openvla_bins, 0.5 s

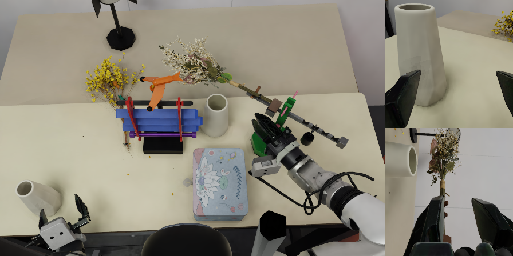R 145 -18 751, -60 -72 36, -4 -42 -91, 27. L -310 183 782, -44 -73 53, 89 -42 16, 76. Camera 864, -1 -46 -89

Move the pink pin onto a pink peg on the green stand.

170 143 132 169 120 126 81 105 136 124 135 115 126 237
